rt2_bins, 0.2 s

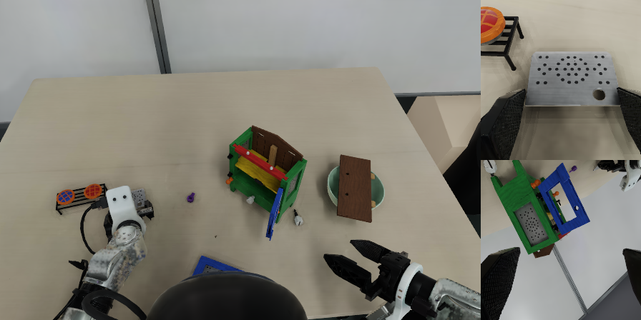R 225 -184 181, 66 65 -38, -48 75 46, 80. L 405 237 19, 82 27 -50, 32 -95 0, 72. Camera 19 2 671, 63 -3 -78, -2 -100 2

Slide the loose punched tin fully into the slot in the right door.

0 128 128 128 128 128 128 4 125 122 138 106 128 121 160
